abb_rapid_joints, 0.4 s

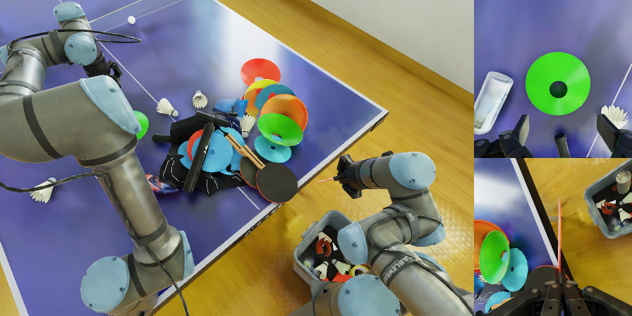R joints -64 -52 -149 -41 89 95, 347 -294 167, 43 16 -89, -84 -30 -46, 1. L joints -61 -115 -79 -78 90 -35, 636 507 184, -1 -1 -100, 90 -43 -1, 88. Camera -102 -10 922, 55 4 -83, 7 -100 0
T_ROB_R: MoveAbsJ [-63.9,-52.1,-148.8,-41.1,88.7,95.0], vmax, fine, tool0;
T_ROB_R: g_MoveTo 0.7;
T_ROB_L: MoveAbsJ [-61.0,-115.0,-78.5,-78.5,90.0,-35.3], vmax, fine, tool0;
T_ROB_L: g_MoveTo 87.6;

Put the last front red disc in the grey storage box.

T_ROB_R: MoveAbsJ [-88.2,-64.3,-158.5,-24.2,99.0,73.2], vmax, fine, tool0;
T_ROB_R: g_MoveTo 0.3;
